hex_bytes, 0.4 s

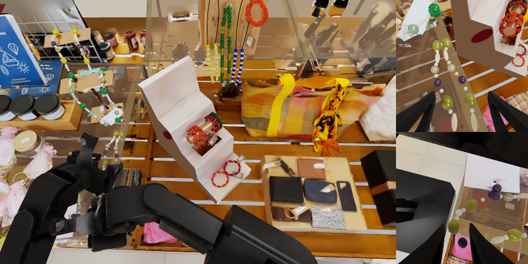R -244 585 74, -56 81 -14, -24 1 97, 31. L -249 583 246, 29 70 65, 91 1 -41, 68. Camera 889, -2 87 50, 100 2 0

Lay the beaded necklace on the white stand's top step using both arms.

7F280F7FE800800800B268188078028057FF7F750E
